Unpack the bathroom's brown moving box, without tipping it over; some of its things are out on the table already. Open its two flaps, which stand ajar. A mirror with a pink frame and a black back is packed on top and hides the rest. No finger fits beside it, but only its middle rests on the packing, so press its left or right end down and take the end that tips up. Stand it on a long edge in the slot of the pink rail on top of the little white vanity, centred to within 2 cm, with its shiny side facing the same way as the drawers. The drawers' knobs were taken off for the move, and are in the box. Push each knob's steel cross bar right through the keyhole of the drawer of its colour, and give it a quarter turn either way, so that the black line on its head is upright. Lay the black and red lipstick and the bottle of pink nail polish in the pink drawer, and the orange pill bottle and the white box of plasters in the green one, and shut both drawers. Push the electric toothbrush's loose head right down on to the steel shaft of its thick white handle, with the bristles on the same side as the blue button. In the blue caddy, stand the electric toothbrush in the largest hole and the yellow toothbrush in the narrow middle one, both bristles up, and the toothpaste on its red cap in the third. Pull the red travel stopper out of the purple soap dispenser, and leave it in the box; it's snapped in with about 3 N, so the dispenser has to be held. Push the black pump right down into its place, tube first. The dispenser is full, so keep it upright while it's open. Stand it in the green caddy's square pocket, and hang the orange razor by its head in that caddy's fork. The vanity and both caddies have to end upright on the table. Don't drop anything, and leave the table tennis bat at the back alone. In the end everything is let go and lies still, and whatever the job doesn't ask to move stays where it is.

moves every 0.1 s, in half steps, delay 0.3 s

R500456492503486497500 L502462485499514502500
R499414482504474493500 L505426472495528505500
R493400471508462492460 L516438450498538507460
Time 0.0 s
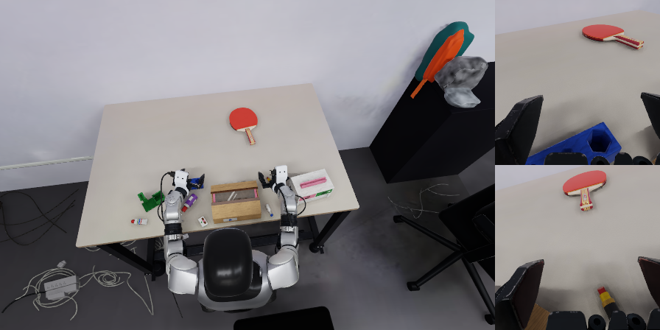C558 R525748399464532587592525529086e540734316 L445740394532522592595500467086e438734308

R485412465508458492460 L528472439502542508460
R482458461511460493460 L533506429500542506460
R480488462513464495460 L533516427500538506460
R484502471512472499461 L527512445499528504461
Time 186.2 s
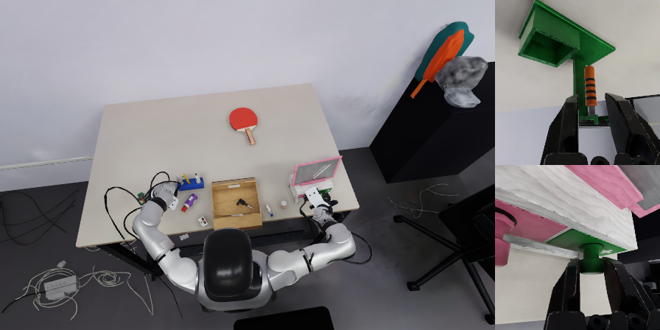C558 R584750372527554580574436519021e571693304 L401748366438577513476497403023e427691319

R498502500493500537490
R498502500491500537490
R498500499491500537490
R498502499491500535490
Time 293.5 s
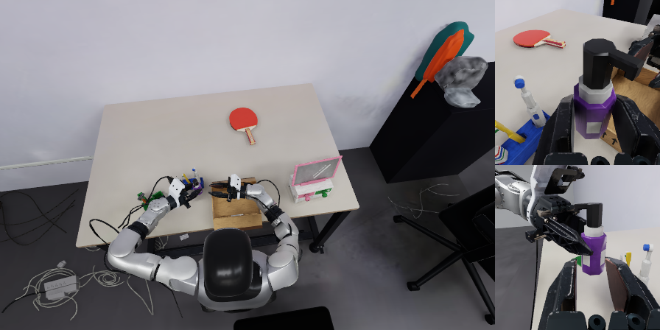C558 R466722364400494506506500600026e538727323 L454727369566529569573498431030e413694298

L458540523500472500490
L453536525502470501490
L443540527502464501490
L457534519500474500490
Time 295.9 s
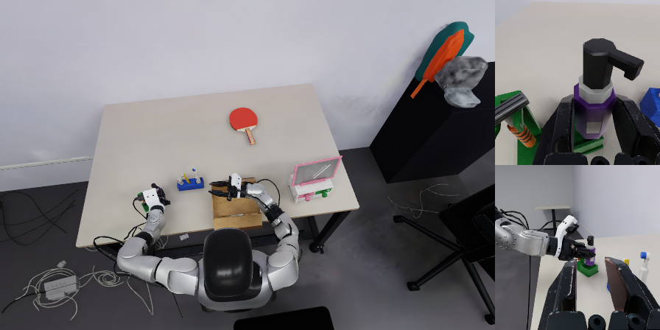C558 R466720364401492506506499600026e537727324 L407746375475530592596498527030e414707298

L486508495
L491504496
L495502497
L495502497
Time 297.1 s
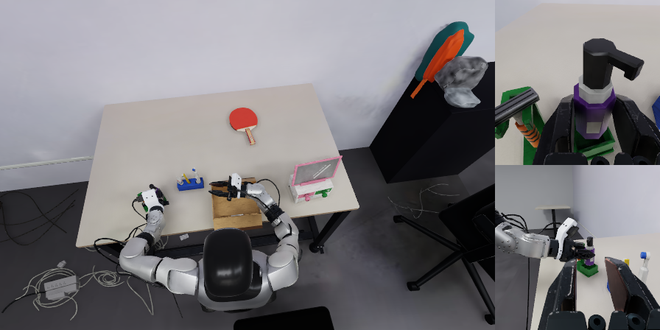C558 R466720364401492506506499600026e537727324 L404748375471528591595499531030e415710298

L498512500
L500512500
L500508500
L500508500
L502508501
L502510500
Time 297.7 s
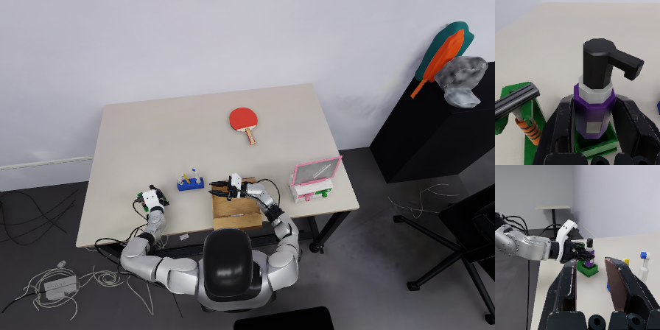C558 R466720364401492506506500600026e537727324 L404750375469528591595500533030e415711299

L502512500e503518495
L504516501e505522495
L502512501
L501506504
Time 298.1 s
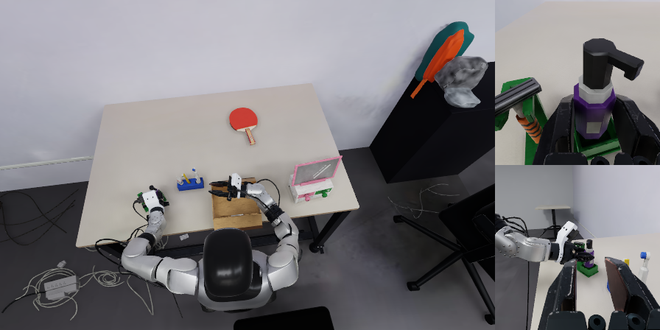C558 R466720364401492506506499600026e537727324 L403751375468528591594500533030e415712299

L501510504
L500512502
L502512501
L502514501
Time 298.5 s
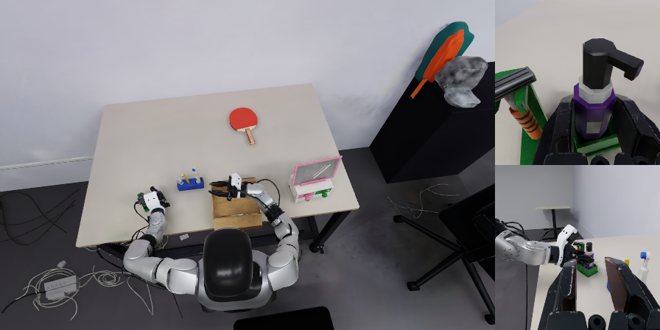C558 R466720364401492506506500600026e537727324 L404754375468529590594500533030e416715298

L502512501
L502506500
L502504500
L504504499
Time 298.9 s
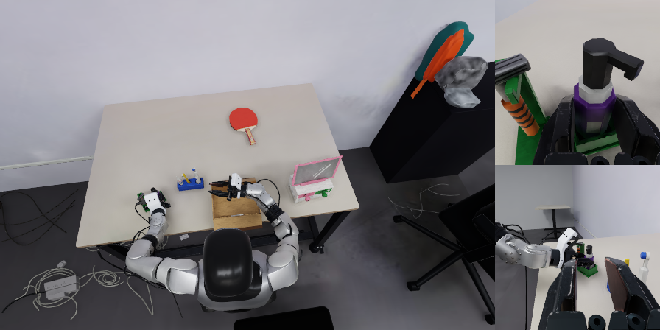C558 R466720364401492506506500600026e537727324 L403755375468528590594500533030e417716299

L504504499
L504504499
L504504499
L504502499
hold
R500500500500500500515 L502502500500500498514
R500500500500500500515 L502502500500500498513
R500500500500500500508 L500502500500500498511
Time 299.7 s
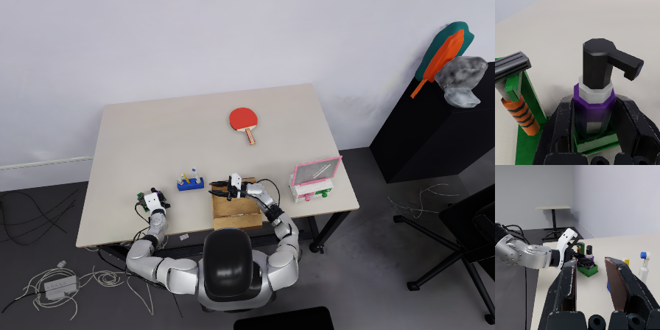C558 R466720364401492506506500600026e537727324 L403755375468528591594500533030e417716299

hold
hold
hold
hold
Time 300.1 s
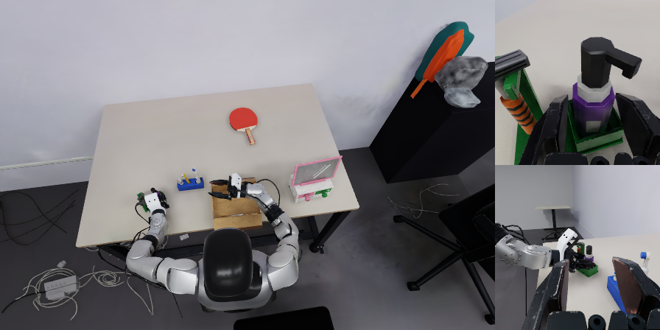C558 R466720364401492506506500600040e537727324 L404756375469528591595500533042e417716299

R528502497500500500520 L506492484
R555504496500500500520 L512484468
R548500494500500502511 L513482472
R521496495 L520480472
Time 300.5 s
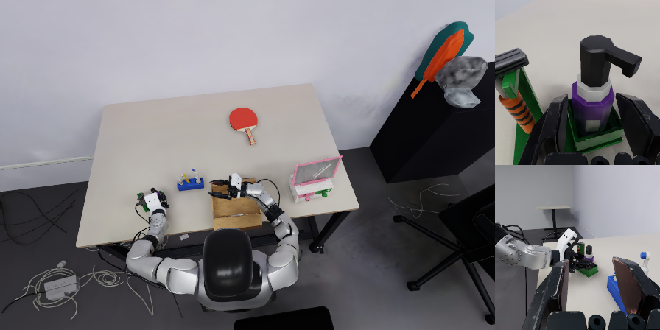C558 R466720365401492506507499600044e538727323 L404756374469529590594500533042e417716298

R505496495 L519480468
L515482471
L517484477502502501518
L515488478500502502518
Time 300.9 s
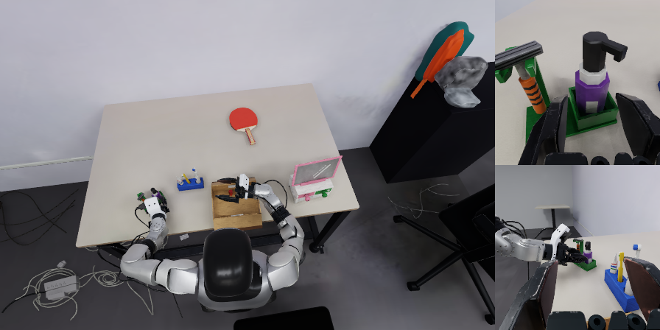C558 R473721364401492507507499600060e542727322 L405754368468530590594500533042e414713294

L513490478500502502509
L511492481
L508492483
L506492484
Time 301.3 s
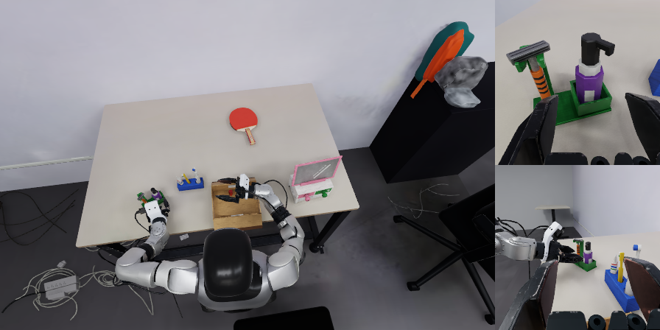C558 R473721364401492507507499600060e542727321 L408751364469529590594500533059e413710291

L508492483
L508494483
L505494488
L503496495
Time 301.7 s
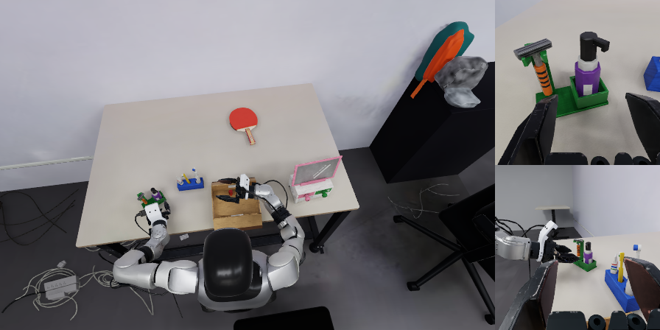C558 R473721364401492507507499600060e543727321 L409750361469529590595500533059e412709289

hold
hold
hold
hold
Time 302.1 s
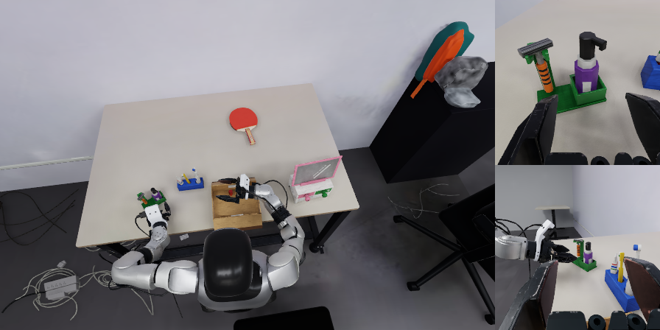C558 R473721364401492507507499600060e543727321 L409749360469529591595500533059e412708288

hold
hold
hold
hold
hold
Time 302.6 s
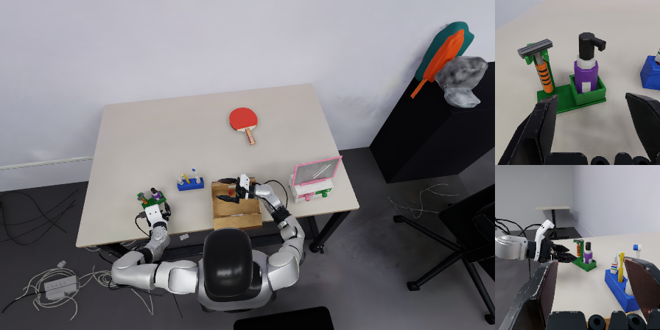C558 R473721364401492507507499600060e543727321 L410749359469529591595500532059e412708288

hold
hold
hold
hold
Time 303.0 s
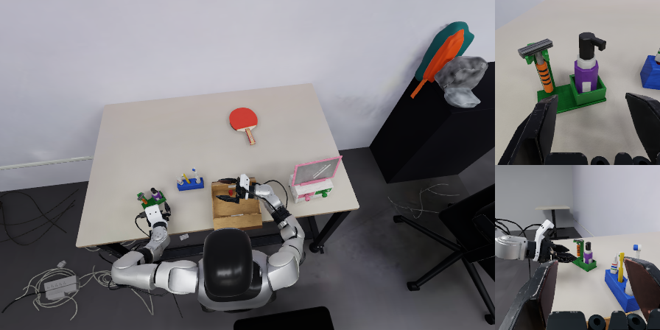C558 R473721364401492507507499600060e543727321 L410749359469529591595500532059e412708288

hold
hold
hold
hold
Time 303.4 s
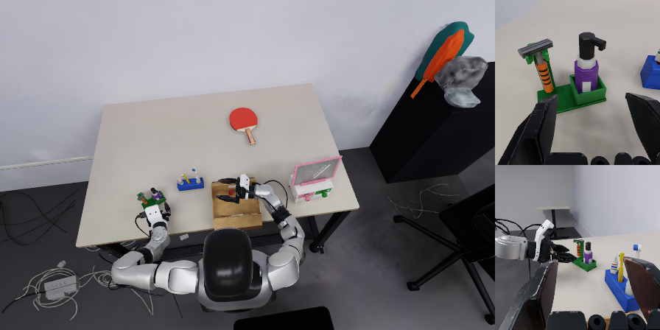C558 R473721364401492507507499600060e543727321 L410749359469529591595500532059e412708288

done
